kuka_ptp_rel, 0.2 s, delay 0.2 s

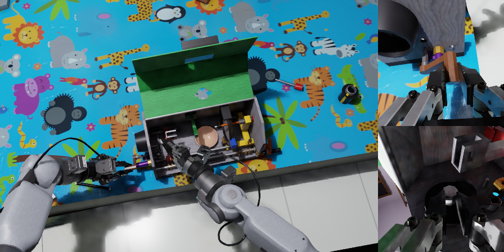R joints -58 76 -12 89 116 11 10, 519 91 393, 77 53 -37, -42 -1 -91, 16. L joints 22 -39 37 -63 -23 -18 55, 473 210 334, 11 -70 -71, -99 -3 -12, 15. Camera 105 84 1605, 35 -6 -93, -17 -99 0

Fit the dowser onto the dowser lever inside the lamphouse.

R: PTP_REL {A1 0.72, A2 0.67, A3 -0.14, A4 -1.32, A5 0.02, A6 -0.12, A7 -0.27}
R: GRIP(0.0)
L: GRIP(0.0)
